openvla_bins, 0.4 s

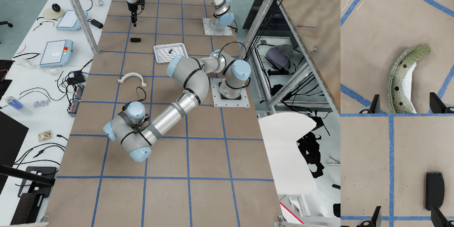R -285 -740 1420, -3 48 87, 0 88 -48, 70. L -196 69 1035, -17 27 95, 85 -45 28, 70. Camera 1007, 4 -48 -87

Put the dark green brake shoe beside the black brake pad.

128 128 128 128 128 128 200 122 131 144 128 137 146 202
